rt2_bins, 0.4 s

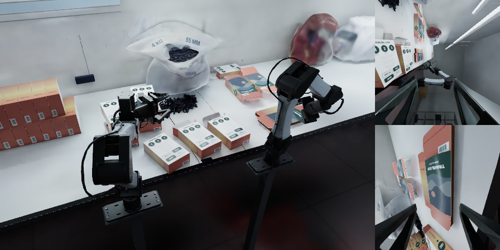R 162 -588 99, 71 -12 -69, -70 3 -72, 80. L 222 91 273, 29 -96 -2, 3 -1 100, 69. Camera -650 365 819, 75 -31 -58, -38 -92 0

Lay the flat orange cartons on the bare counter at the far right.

0 127 128 129 128 128 128 47 128 128 128 128 128 128 78
